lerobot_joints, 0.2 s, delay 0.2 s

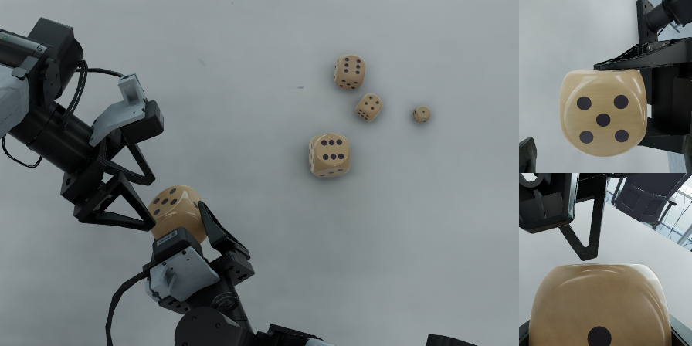R joints 71 98 35 41 48 -5, 245 21 123, 90 34 -26, 42 -83 38, 60. L joints -19 117 91 -80 56 58, 274 66 151, -42 -74 -53, -75 -5 66, 93. Camera 48 7 972, 29 -9 -95, -2 -100 9
{"right_j1.pos": 70.9, "right_j2.pos": 98.5, "right_j3.pos": 34.5, "right_j4.pos": 41.3, "right_j5.pos": 48.1, "right_j6.pos": -5.4, "right_grip.pos": 61, "left_j1.pos": -19.4, "left_j2.pos": 116.9, "left_j3.pos": 91.1, "left_j4.pos": -80.4, "left_j5.pos": 56.5, "left_j6.pos": 57.8, "left_grip.pos": 95}

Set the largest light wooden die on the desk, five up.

{"right_j1.pos": 70.8, "right_j2.pos": 98.8, "right_j3.pos": 34.8, "right_j4.pos": 41.0, "right_j5.pos": 48.2, "right_j6.pos": -5.0, "right_grip.pos": 20, "left_j1.pos": -24.8, "left_j2.pos": 114.6, "left_j3.pos": 82.1, "left_j4.pos": -63.6, "left_j5.pos": 57.9, "left_j6.pos": 45.5, "left_grip.pos": 94}
